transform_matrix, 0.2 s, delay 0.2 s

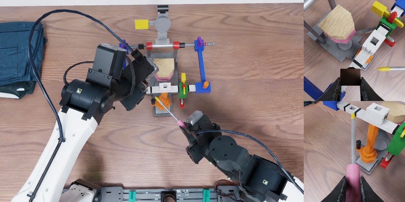R 189 -36 197, 66 57 -49, 65 -76 1, 13. L 298 85 244, 41 -45 -79, -77 -64 -3, 19. Camera 22 55 891, 33 0 -94, -1 -100 0
right matrix: 0.368 0.654 0.661 0.189 0.325 -0.756 0.568 -0.036 0.871 0.005 -0.491 0.197; gripper: 0.013
left matrix: 0.491 -0.766 0.415 0.298 -0.618 -0.642 -0.453 0.085 0.613 -0.034 -0.789 0.244; gripper: 0.019

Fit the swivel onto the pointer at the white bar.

right matrix: 0.368 0.654 0.661 0.189 0.324 -0.756 0.568 -0.036 0.871 0.005 -0.491 0.197; gripper: 0.000
left matrix: 0.522 -0.744 0.418 0.301 -0.603 -0.668 -0.436 0.082 0.604 -0.024 -0.797 0.233; gripper: 0.008
